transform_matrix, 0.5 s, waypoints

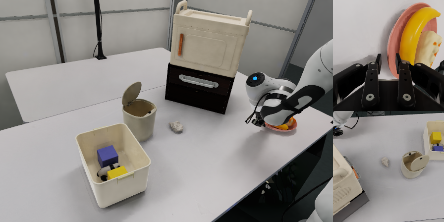R 446 -307 44, 0 -60 -80, 1 -80 60, 30. Camera -14 634 674, 67 -49 -56, -54 -84 9
matrix: 1.000 0.011 0.004 0.446 0.011 -0.801 -0.598 -0.307 -0.004 0.598 -0.801 0.044; gripper: 0.030

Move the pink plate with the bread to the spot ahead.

matrix: 1.000 -0.005 0.001 0.449 -0.003 -0.798 -0.603 -0.321 0.004 0.603 -0.798 0.023; gripper: 0.000
